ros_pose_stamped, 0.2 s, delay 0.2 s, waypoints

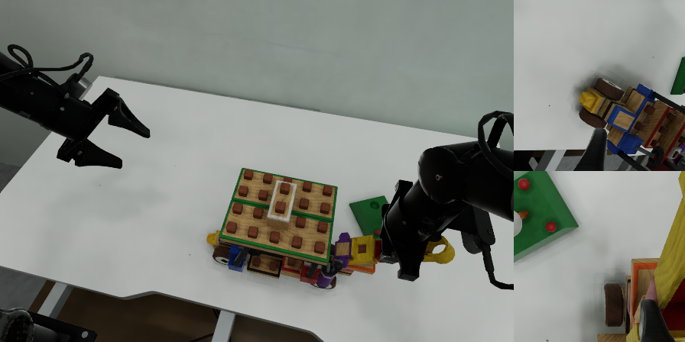R 248 -187 168, -1 0 -100, -100 2 1, 32. L 312 262 225, 19 -62 -76, 47 -63 62, 73. Camera 21 -22 643, 56 12 -82, 21 -98 0
right_pose: {position: {x: 0.2479, y: -0.1866, z: 0.1677}, orientation: {x: 0.701, y: -0.713, z: -0.002, w: 0.004}}
right_gripper: {position: 0.0320}
left_pose: {position: {x: 0.3121, y: 0.2619, z: 0.2253}, orientation: {x: 0.902, y: 0.261, z: 0.007, w: 0.343}}
left_gripper: {position: 0.0730}

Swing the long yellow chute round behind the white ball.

right_pose: {position: {x: 0.2482, y: -0.1855, z: 0.1693}, orientation: {x: 0.696, y: -0.718, z: -0.003, w: 0.001}}
right_gripper: {position: 0.0292}
left_pose: {position: {x: 0.3122, y: 0.2624, z: 0.2254}, orientation: {x: 0.903, y: 0.260, z: 0.005, w: 0.343}}
left_gripper: {position: 0.0733}
